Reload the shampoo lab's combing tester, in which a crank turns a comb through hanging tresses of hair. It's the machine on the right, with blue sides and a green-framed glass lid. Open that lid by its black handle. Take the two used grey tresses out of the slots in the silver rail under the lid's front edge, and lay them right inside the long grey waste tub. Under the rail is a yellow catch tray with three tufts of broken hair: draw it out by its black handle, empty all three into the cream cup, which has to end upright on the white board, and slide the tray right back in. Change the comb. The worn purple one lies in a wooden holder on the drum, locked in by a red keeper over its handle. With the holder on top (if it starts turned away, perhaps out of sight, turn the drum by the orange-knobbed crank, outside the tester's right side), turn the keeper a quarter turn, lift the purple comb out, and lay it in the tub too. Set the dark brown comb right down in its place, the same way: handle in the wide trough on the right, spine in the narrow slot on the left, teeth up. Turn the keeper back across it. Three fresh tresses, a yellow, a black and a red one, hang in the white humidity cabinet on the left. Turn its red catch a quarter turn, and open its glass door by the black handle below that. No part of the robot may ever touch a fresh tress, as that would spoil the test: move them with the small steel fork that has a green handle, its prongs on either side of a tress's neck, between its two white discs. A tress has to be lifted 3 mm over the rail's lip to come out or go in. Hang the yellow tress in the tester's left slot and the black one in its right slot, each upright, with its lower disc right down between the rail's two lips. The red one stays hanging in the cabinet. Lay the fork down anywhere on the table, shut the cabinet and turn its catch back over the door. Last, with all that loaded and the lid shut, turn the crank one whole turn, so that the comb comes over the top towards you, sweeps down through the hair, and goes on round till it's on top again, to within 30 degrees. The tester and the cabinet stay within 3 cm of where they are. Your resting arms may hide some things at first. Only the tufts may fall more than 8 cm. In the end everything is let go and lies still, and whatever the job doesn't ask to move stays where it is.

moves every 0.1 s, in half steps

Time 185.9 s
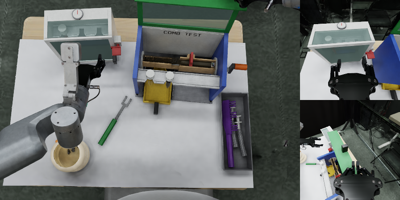C578 R543657353426552543549497587004e626633252 L458709327502555584600500498065e391660231

R451520551498494500500 L430494497502498502507
R470512532 L456494499
R463514522498496500500 L484492501
R452518531496496498500 L500494502
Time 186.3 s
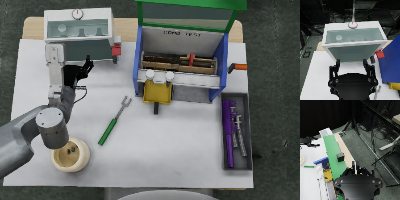C578 R535660360425552541547498588004e618633260 L450709327500555584600501499069e388656225

R438524532496494498500 L502494502
R454510497 L502494502
R470500464 L502494502
R486490443 L502494502
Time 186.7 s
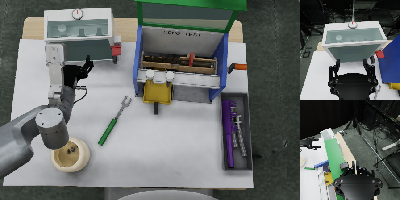C578 R527662360426554540546499589004e613634264 L450709327500555584600501499069e388656225

R487488427 L502494502
R488490435e534520474 L502496500
R488494435e530526474
R489502429
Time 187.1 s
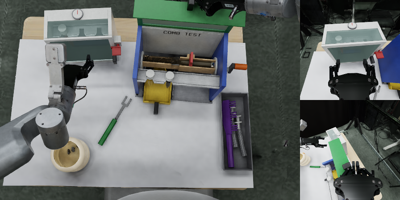C578 R526660348426554540546498589003e621637258 L450708327501554584600501499069e388656225

R490506435
R490512435
R490518431
R492518437
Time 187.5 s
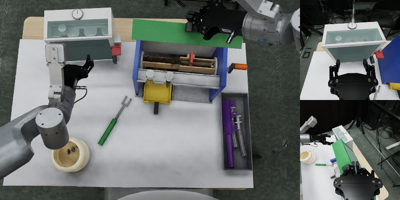C578 R524662335425553540546498589003e627639251 L451708327501554584600501499069e388656225

R494526441
R494534437e522528469
R494532443e518528473
R496538446
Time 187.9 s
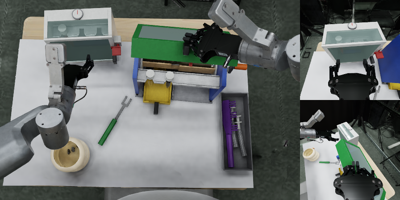C578 R523668322425553540546498589003e632644245 L451708327501554584600501499069e388656225

R496546444
R495544450
R495550454
R497558454
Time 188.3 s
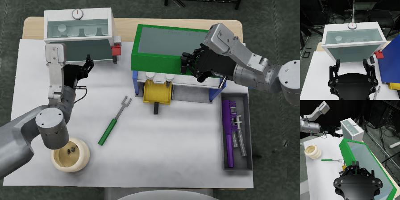C578 R522676313425553540546498589003e635646239 L450708327501554584600501499069e388656225

R497556458
R498558464
R498564466
R498562468
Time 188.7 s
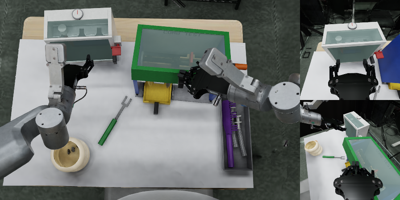C578 R521687307425553540545498589003e637649235 L450708327501554584600501499069e388656225

R500554476e501524490
R499548482e501524492
R499544484
R501532488
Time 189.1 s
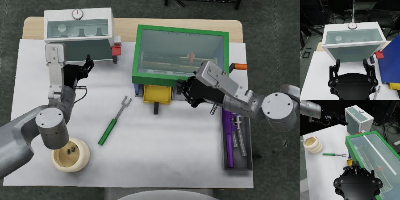C578 R521696304425553539545498589003e637653234 L450708327501554584600501499069e388656225

R501526492
R502524494
R502524494
R500520496
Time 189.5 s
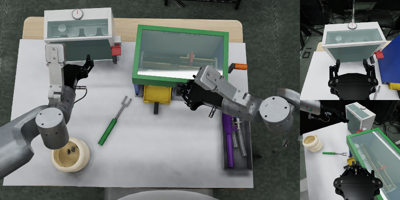C578 R521699303425553539545498589003e637653234 L450708327501554584600501499069e388656225

R502514498
R500512498
R500514498
R500518498
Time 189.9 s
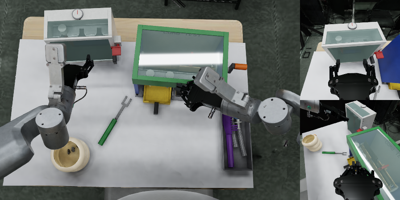C578 R521701303425553539545498589003e637654234 L450708327501554584600501499069e388656225

R500516498
R502512498
R502506498
R502506498
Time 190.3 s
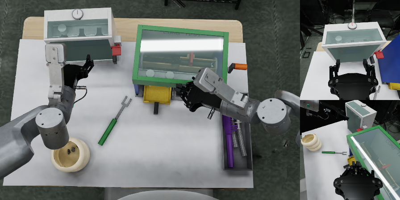C578 R521703303425553539545498589003e637654234 L450708327501554584600501499069e388656225

R500504498
R502504498
R502504498
R502504498
R502504498
R502504498
R500504498
R500504498
R500504498
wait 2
R522474495500498496500
R545446493500496496500
R561448512508492495510
R569472523511490491510
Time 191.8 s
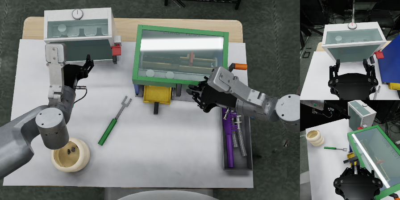C578 R530697301425556535539496592009e640650227 L450708327501554584600501499069e388656225

R572484529511490489507
R547486523509494493500
R546488525509496493511
R559492524511492489511
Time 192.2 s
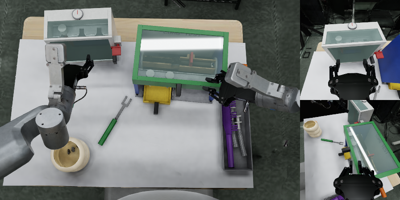C578 R542696305427560533533489594019e641647223 L450708327501554584600501499069e388656225

R570492533513492487507
R545490523511494493500
R544496525511496493512
R556506528515494487512
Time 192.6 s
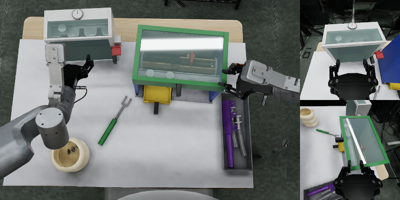C578 R553697309430563534526479594030e642646221 L450708327501554584600501499069e388656225

R568510533515494485508
R543504519509496491500
R537514522511496491505
R544530527517492487505
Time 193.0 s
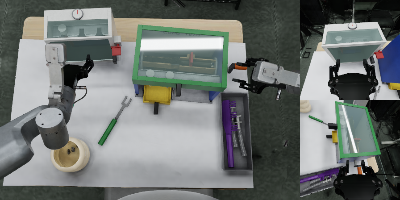C578 R563700314434566537520468593037e642645219 L450708327501554584600501499069e388656225

R552540529517494487500
R531526516511496493500
R525532516510496495500
R531546522514494493500
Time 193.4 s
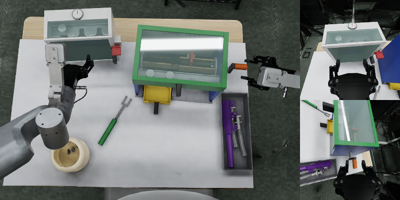C578 R571708318437566541513458590039e642646220 L450708327501554584600501499069e388656225

R533556522513494491500e495522508
R519538515508494495500e497520508
R501532512506496498500
R495532518506498498500
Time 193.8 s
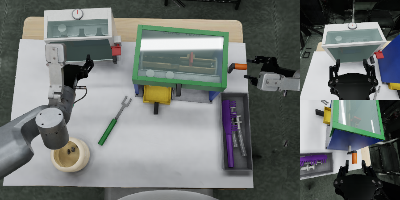C578 R574717322439566543509452587039e641650222 L450708327501554584600501499069e388656225

R491530513504498498500
R493524512
R491516511
R489510509
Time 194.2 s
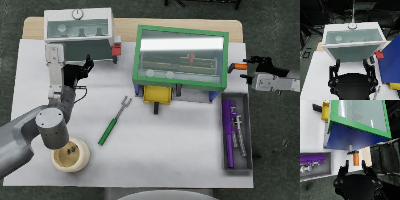C578 R573721323439567543508451587039e640652224 L450708327501554584600501499069e388656225

R487506509
R489506509
R489506507
R491506507
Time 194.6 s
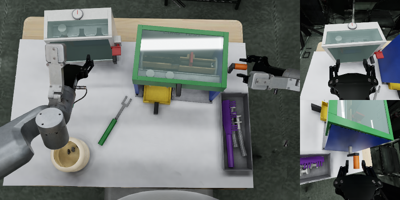C578 R571723325439566543508451587039e640653226 L450708327501554584600501499069e388656225

R491506507
R494502506
R496500504502498500495
R498498504502498500495
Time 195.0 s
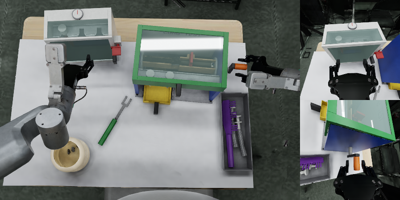C578 R571724325439566543507451587037e639653227 L450708327501554584600501499069e388656225

R498496504502500500490
R498496502500500500490
R496496502500500500490
R498496502502500500490
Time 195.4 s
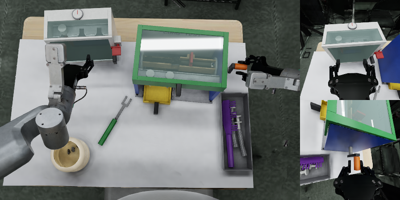C578 R571724325439567543508451587024e639653227 L450708327501554584600501499069e388656225

R496494504502498500490
R496496500500498500490
R498498500500498500491
R498498500500500500492
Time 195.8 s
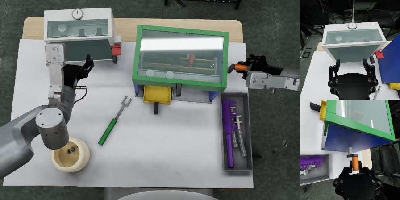C578 R571724326439566543507450586017e639653227 L450708327501554584600501499069e388656225

R498498500500500500495
R498498500500500500495
R498498500500498500505
R498498500
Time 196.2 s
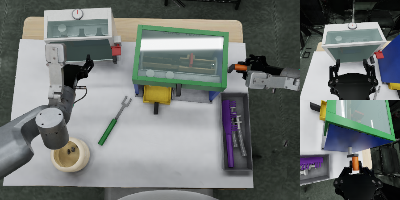C578 R571724326439567543507450587017e639653227 L450708327501554584600501499069e388656225

R498498500
R498498502
R498498502
hold
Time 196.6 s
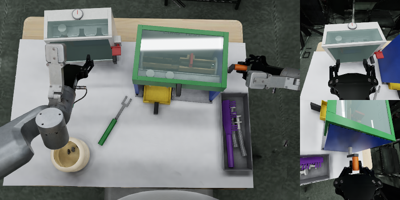C578 R571724326439567543507451587017e639653227 L450708327501554584600501499069e388656225

hold
hold
R497502486
R496504472
R494514464
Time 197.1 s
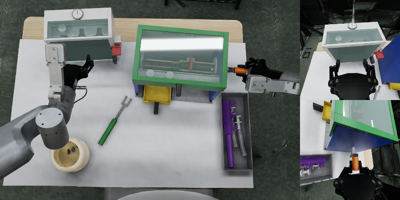C578 R570725322439567543507450586017e640653225 L450708327501554584600501499069e388656225

R494520468
R494528472
R496536476
R497542484
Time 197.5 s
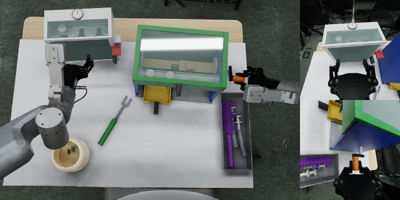C578 R570730318439566543507450586017e640653224 L450708327501554584600501499069e388656225

R496540494
R498538506
R499534512
R499528522
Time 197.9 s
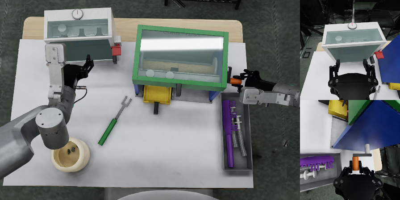C578 R570738319439567542506451587017e639656227 L450708327501554584600501499069e388656225

R500524528
R500516534
R500510536
R500500538
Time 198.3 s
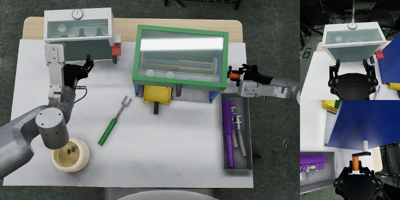C578 R571741325439567542506451587017e636659231 L450708327501554584600501499069e388656225

R501492540
R501482538e489514515
R500474538e491512511
R500464536
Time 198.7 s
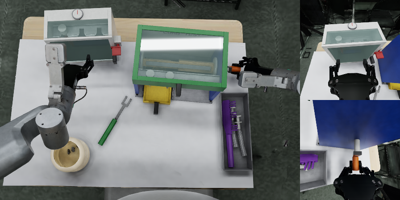C578 R571740330439568541506452588018e634661235 L450708327501554584600501499069e388656225

R500454532506502502500
R498444526506502504500
R497442518506500504500
R496448504
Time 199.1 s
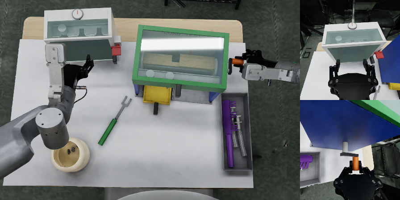C578 R571733334439567543507451587017e635660234 L450708327501554584600501499069e388656225

R496452496
R495460484
R493466478
R494476476
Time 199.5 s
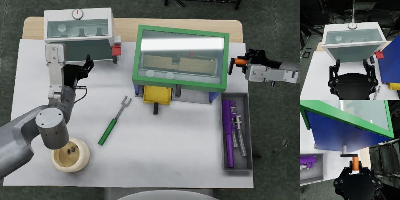C578 R571726330439566543507450586017e637657231 L450708327501554584600501499069e388656225

R493484478
R495490480
R495492484
R495496486
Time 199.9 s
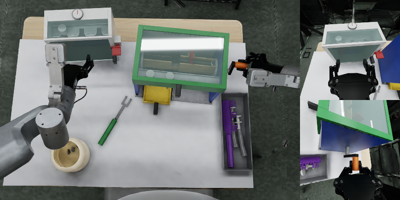C578 R571724327439566543507450586017e639655228 L450708327501554584600501499069e388656225

R495498486
R495500486
R495500486
R495500486
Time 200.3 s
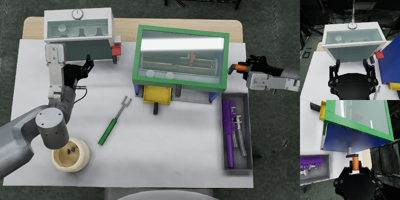C578 R571724325439566544507450586017e639654226 L450708327501554584600501499069e388656225

R497500490
R496500494
R496500496
R496500496
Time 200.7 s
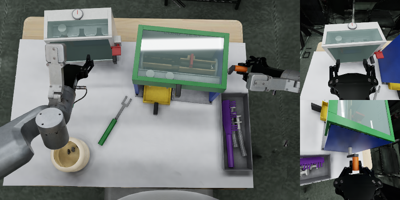C578 R571724324439566544507450586017e639654226 L450708327501554584600501499069e388656225

R496500496
R496500498
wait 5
R498500498500500500533
R498500498500500500533
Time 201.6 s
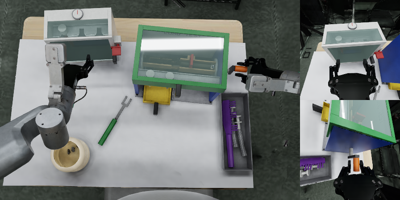C578 R570724324438566543507450586035e640654226 L450708327501554584600501499069e388656225

R502500502500500500523
R504500504500502500506
R504500504
R504498504
R504498504
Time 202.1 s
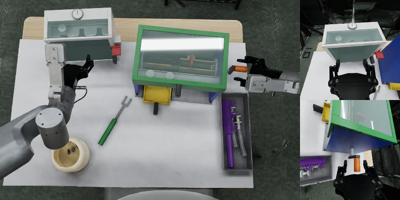C578 R570724323438566543507450587049e640653225 L450708327501554584600501499069e388656225

R535468486500500498519
R566438466500500498519
R571440481504504498513
R551464493
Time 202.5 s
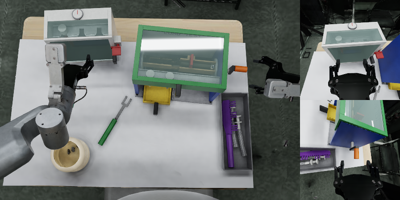C578 R579716318438567542506451587068e642648217 L450708327501554584600501499069e388656225

R532476494
R528478498
R524480500
R520482503
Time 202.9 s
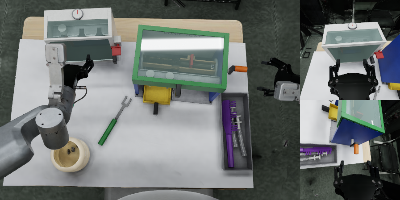C578 R583714316438567542506451587068e643646214 L450708327501554584600501499069e388656225

R518486503
R518486503
R518486503
R518486505
